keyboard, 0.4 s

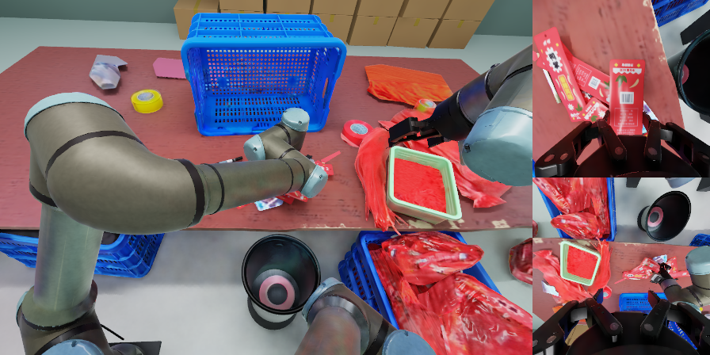R 331 342 408, -3 87 49, -100 0 -7, 88. L 82 695 567, -4 100 6, -33 5 -94, 65. Camera 769, 3 76 65, 100 -4 0

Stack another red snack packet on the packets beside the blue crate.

L> a71 w5 k1 e10 j1 x41
